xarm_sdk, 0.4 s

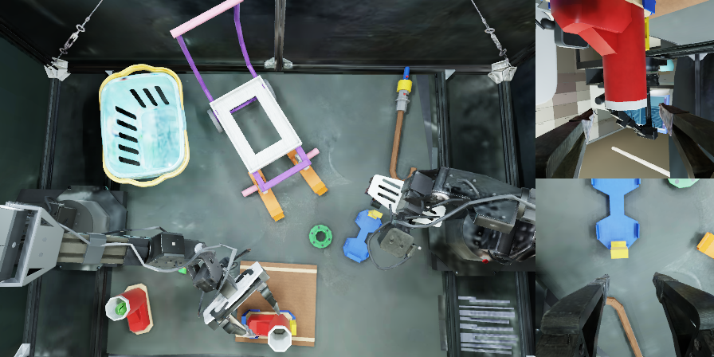R 52 -239 117, -13 12 -98, 43 90 6, 40. L -186 24 132, -65 -63 -43, 70 -72 -1, 58. Camera 3 7 866, 15 2 -99, 1 -100 -1
right.set_servo_cartesian([52.4, -239.0, 117.4, 176.6, -9.6, 154.8])
right.set_gripper_position(579)
left.set_servo_cartesian([-186.5, 24.5, 131.9, -179.2, 64.8, 44.9])
left.set_gripper_position(835)

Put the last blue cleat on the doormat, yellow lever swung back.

right.set_servo_cartesian([48.9, -246.3, 109.4, 179.4, -9.2, 154.6])
right.set_gripper_position(590)
left.set_servo_cartesian([-186.5, 24.3, 132.1, -179.2, 64.8, 45.0])
left.set_gripper_position(849)
